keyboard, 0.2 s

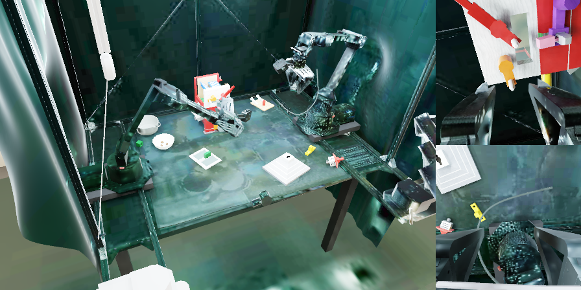R 325 637 1195, -7 100 4, -33 -6 94, 55. L -1 738 1211, -35 5 94, -10 99 -9, 37. Camera 936, 0 62 78, 100 0 0

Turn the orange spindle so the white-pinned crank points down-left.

R> d14 f23 s7 q4 l1 L> a1 r1 s1 i1 l2
